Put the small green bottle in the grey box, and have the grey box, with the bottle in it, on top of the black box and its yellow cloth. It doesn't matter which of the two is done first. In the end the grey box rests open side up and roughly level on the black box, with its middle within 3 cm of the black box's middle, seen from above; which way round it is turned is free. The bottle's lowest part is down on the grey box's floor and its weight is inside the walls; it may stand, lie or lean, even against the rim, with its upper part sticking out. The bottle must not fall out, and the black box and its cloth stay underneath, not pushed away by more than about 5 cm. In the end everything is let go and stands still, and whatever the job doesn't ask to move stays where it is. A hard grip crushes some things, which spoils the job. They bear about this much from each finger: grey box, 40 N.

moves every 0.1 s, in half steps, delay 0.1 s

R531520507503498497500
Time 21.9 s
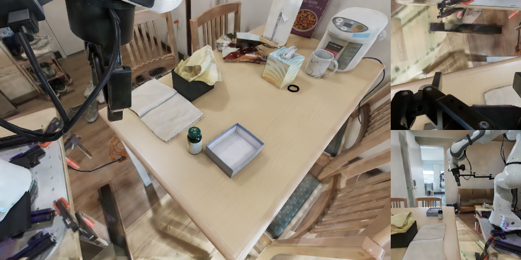C552 R459557309473596490449495586088e366457290

R560538512502498494500
R603566522505496491500
R635588527506494489500
R657600532506494489493
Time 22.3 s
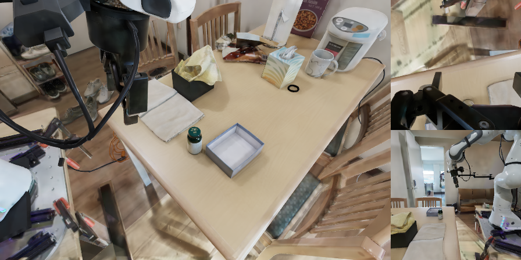C552 R468563311478597491448496585088e374457293

R668606534508492491493
R673608535508492491488
R673608535506492489493
R674608533507492488488
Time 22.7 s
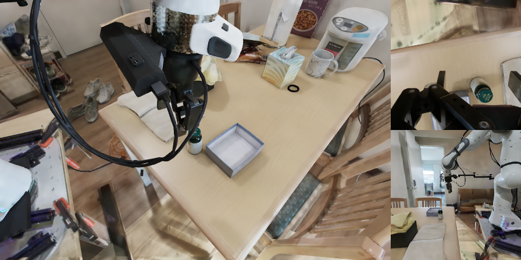C552 R490579316485599494445497584074e394461302

R674608533506492487493
R674608531506492487488
R674610531507492485493
R672614529509492486488
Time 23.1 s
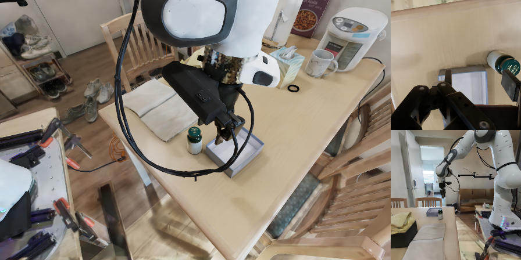C552 R512595321492600495443499582060e414472310

R670618532509492486494
R658618531509492489493
R647618529508494491500
R615600524506494492500
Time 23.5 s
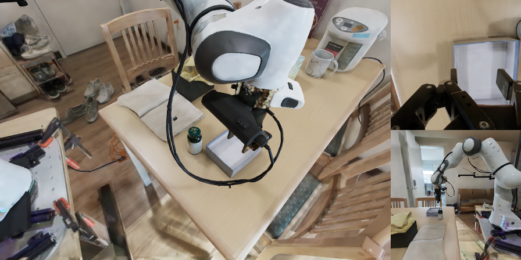C552 R532613325497600497440500580051e430487315

R589580518507496495500
R561546514505496497500
R542518511505498497500
R531498510505498497500
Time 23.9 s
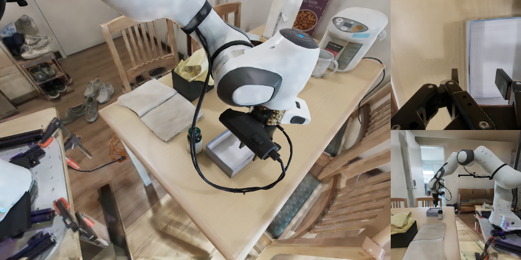C552 R540624326498600497440501580051e438498316

R521490509507498498500
R515490507507498498500
R512494504506498499500
R509496502
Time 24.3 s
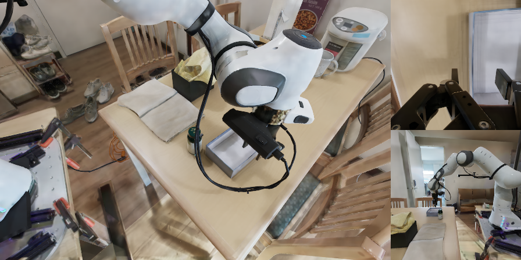C552 R542623327500600499439501579051e439499316

R504500501
hold
R497502503
R497502503
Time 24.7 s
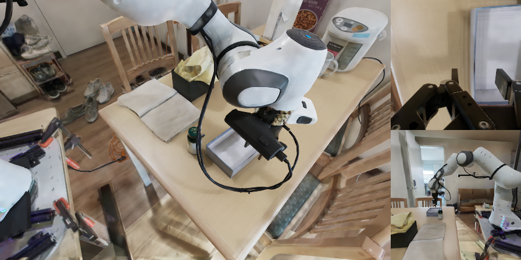C552 R543623327500600500439500579051e439500315

hold
hold
hold
hold
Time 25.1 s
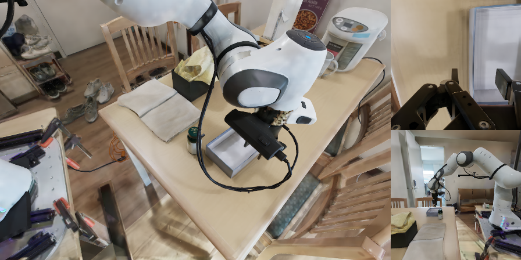C552 R543623327500600500439500579051e440500315

R498522499500496500500
R497546500500492500500
R497570500500492500500
R500586503498492499500
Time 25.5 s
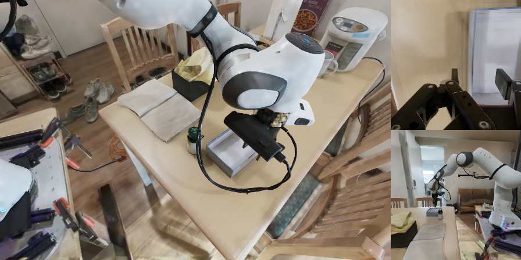C552 R541627327498600500437499577051e441502316

R509578502501494496500
R513566503499496494500
R514538501501498493460
R517516501501500493460
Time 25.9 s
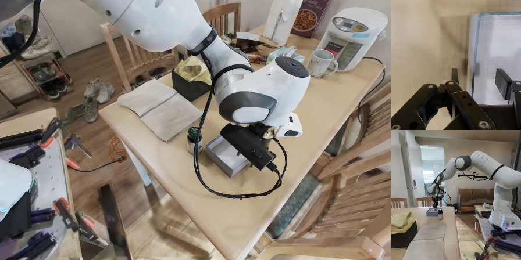C552 R540638327496600499435499576048e443507316

R516502503502500494460
R514496501502500494463
R512498502502500494472
R509500502501500496482
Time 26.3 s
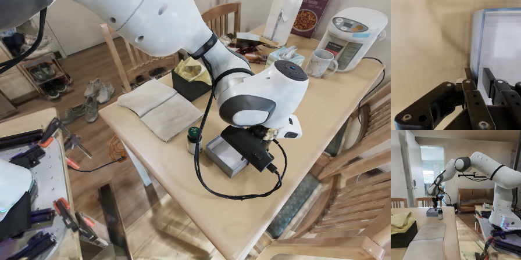C552 R542638327497600499435499576009e443509316

R507502501501500496492
R504502501
hold
hold
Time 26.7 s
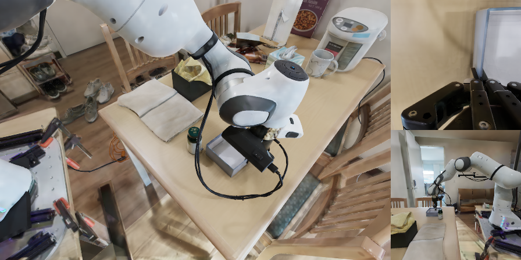C552 R543638328499600500435500576003e444509316

hold
R497502497
R496502499
R496502499
R496478492
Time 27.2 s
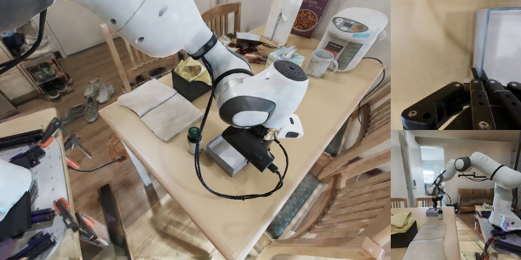C552 R543638328499600500435500576003e444509316

R494452485
R505404475
R514358467
R513326465
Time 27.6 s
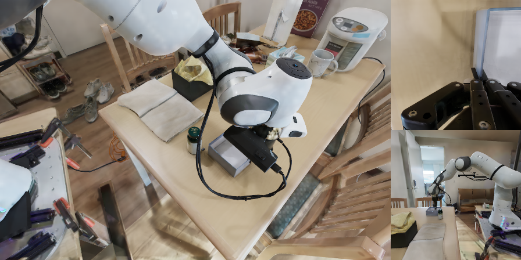C552 R546632326502600501435501576003e442505314

R508314465498498506498
R491330498497498507498
R474352528497498507498
R450380578494500508498
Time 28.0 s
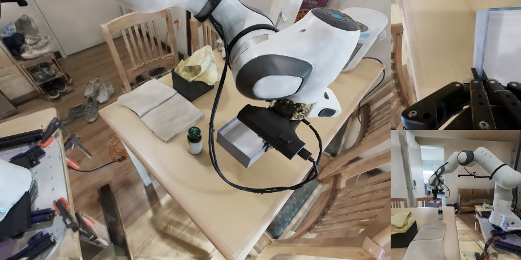C552 R549608325503600503435500576003e438496313

R431398617494500508498
R414416644492502506498
R402428652492504506498
R396438650491506508498
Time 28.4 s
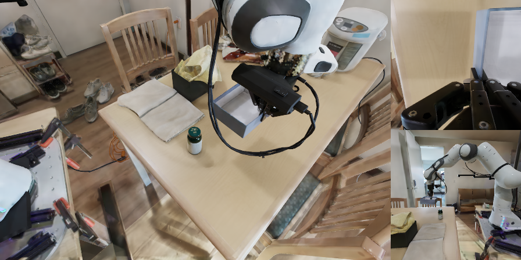C552 R543596347502600503433499574003e431490318

R397444643491506508498
R399450637492506506498
R401454634491506505498
R401460634491506505498
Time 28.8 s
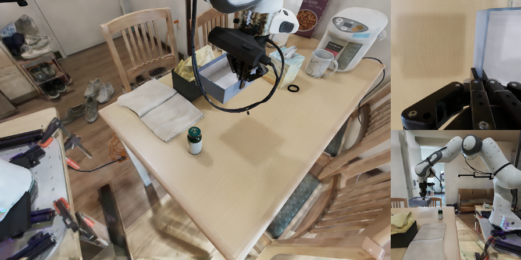C552 R530591373501600504432498574003e425486326

R403464635491506505498
R406470638492508504498
R412474640490508502498
R422480630490508502498
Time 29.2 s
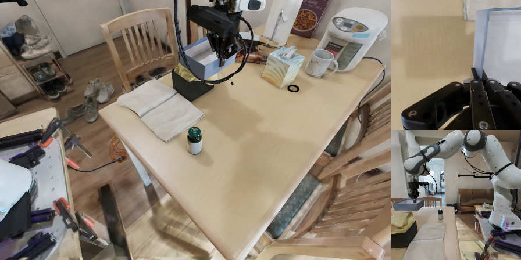C552 R516588398500600504433497574003e420486333

R431488622489506501498
R455502590489506501498
R474514561489506501498
R493512525489508501498
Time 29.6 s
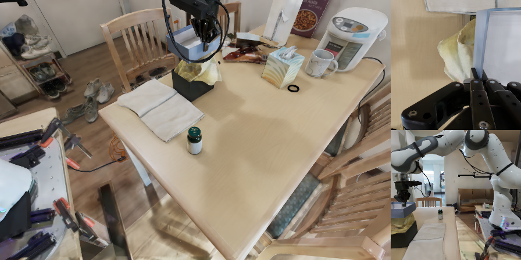C552 R505588416500600504432497574003e417488339

R504504501489508501498
R508494491490508500498
R507488488492506501498
R506486487492506501498
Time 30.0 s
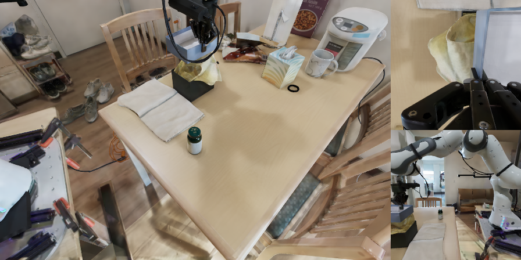C552 R505591418500600504433497574003e418490341

R504486488492506501498
R502490488492504501498
R501494493494504501498
hold
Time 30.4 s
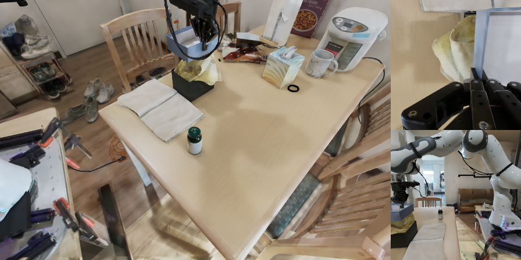C552 R506589417499600501435499576003e418490341

hold
R498504499
hold
hold
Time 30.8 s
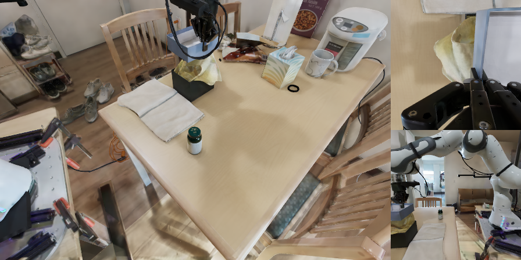C552 R506589416499600500435499576003e418490341

hold
hold
hold
hold
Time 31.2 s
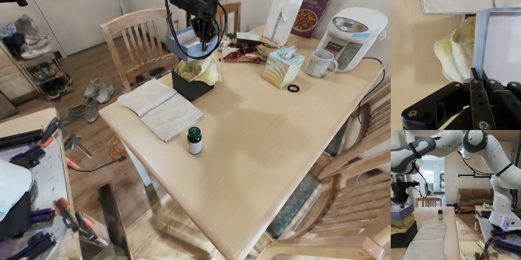C552 R506589416499600500435500576003e419491342

hold
R500516503
R502534504
R504562508
R506584512501498498498
R510590516
R510588516
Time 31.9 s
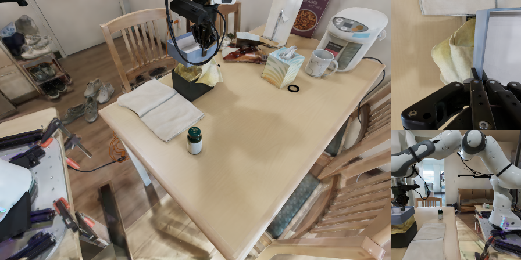C552 R506598417499600498435500576003e420494343

R510568516
R511550514
R511526514504498498530
R510512513504498498530
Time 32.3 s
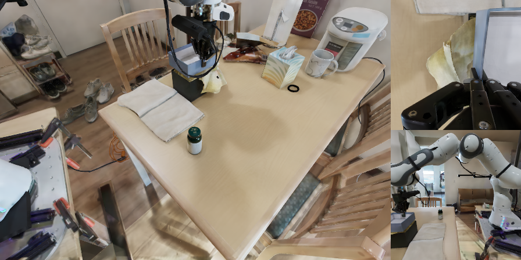C552 R506607417499600498435501576006e421498345

R508506512504500498527
R507506511504500498517
R505508509504500498508
R505508509
